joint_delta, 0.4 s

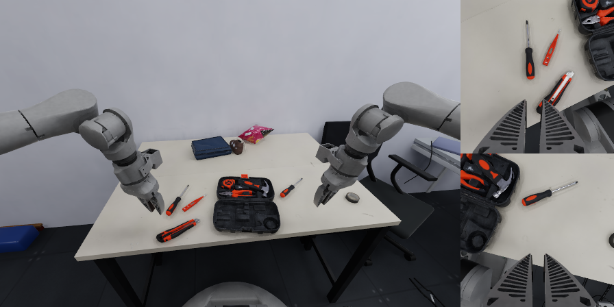R joints 0 -69 -69 -98 130 -79 -48, 352 -309 110, 16 6 -98, 34 -94 0, 22. L joints 1 71 72 -108 -142 72 60, 324 272 111, 16 -6 -98, -34 -94 0, 29. Base. Camera -117 27 615, 85 -2 -53, -2 -100 0

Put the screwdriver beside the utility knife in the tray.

R500500500500500500500501 L500500500500500500500501 B519496505
